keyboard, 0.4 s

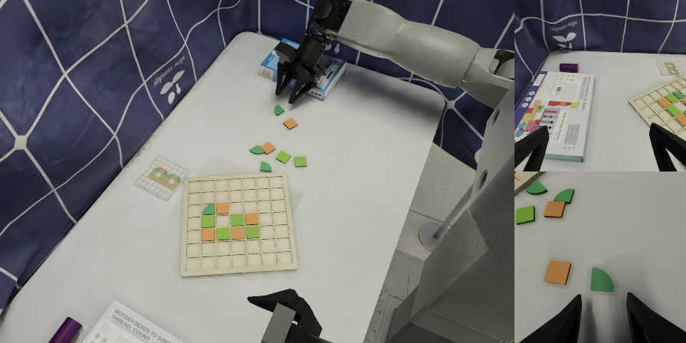R 69 725 731, -48 70 -53, -69 8 72, 40. L -21 580 140, -84 36 40, 42 -1 91, 89. Camera 757, 0 82 57, 100 0 0

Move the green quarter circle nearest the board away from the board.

R> a7 f8 s11 x1
